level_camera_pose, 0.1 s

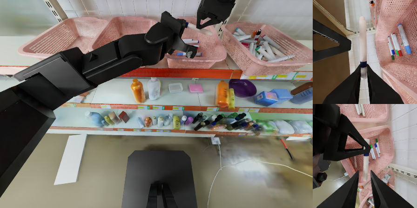R 138 136 370, -8 83 55, 33 -50 80, 27. L 88 160 407, 61 -4 79, -12 98 15, 14. Base. Camera 338, 0 87 50, 100 0 0
R535534343492583555533450580027 L522540352561496579488598515014 B500500500

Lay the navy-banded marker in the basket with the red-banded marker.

R538533341492582556537450578022 L514541354558501582486599508000
